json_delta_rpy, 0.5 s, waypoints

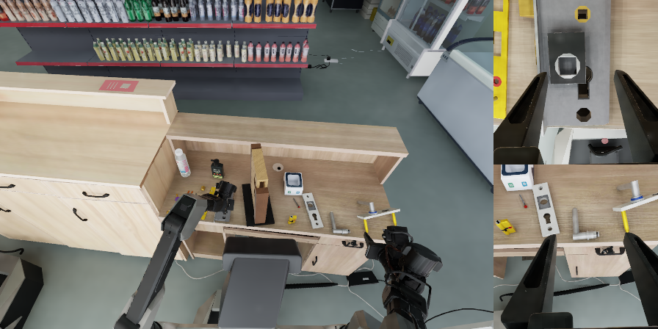R 237 -396 326, 89 -8 -46, -10 -100 0, 51. L 498 124 72, 53 2 -85, -7 -100 -7, 51. Camera -59 5 1013, 65 1 -76, 1 -100 0

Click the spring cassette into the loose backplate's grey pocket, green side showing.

{"right": {"position": {"x": -0.1, "y": 0.1, "z": -0.2}, "grip": 0.47}, "left": {"position": {"x": 4.6, "y": 8.7, "z": -41.4}, "rotation": {"roll": 0.3, "pitch": 0.7, "yaw": 0.1}}}
